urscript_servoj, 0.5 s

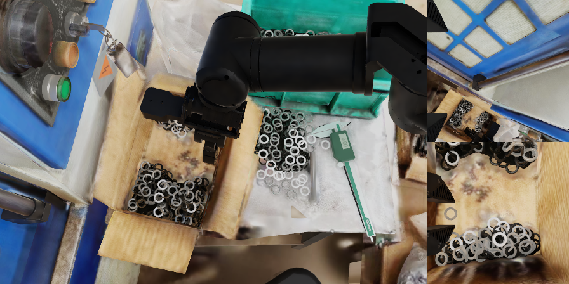R joints -88 -32 103 -80 -107 70 -17, 459 -157 17, 0 0 -100, 71 -70 0, 34. L joints 135 39 -171 -117 -164 68 48, 271 234 549, 59 -10 -80, -14 -99 2, 108. Camera 210 -10 930, 27 -16 -95, -51 -86 0
servoj([-1.5387, -0.5581, 1.7975, -1.4047, -1.8743, 1.2229, -0.2903]) # right
rq_move(175) # right
servoj([2.3559, 0.6794, -2.9845, -2.0392, -2.8585, 1.1805, 0.8341]) # left
rq_move(0) # left

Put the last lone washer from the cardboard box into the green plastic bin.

servoj([-1.5387, -0.5574, 1.7972, -1.4039, -1.8785, 1.2228, -0.2934]) # right
rq_move(238) # right
